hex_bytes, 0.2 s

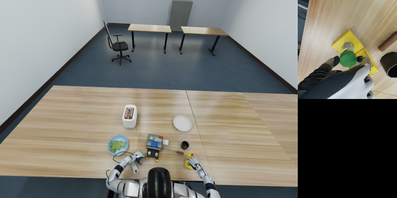R 398 1074 244, 16 98 14, -43 -5 90, 34, tips 8 75 135, 8 123 135, -5 80 89, -20 82 88, -33 86 82. L -17 1129 276, 36 88 -31, 67 -1 74, 69, tips -11 59 136, -14 146 129, 7 81 87, 20 83 85, 34 87 79. Camera 1147, 2 74 68, 100 -3 0

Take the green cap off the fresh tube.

81780C7F17FD7FE809E3180080080080080080080080080080080080080080080080080080080080080039B800800800800800800800800800800800800800800800
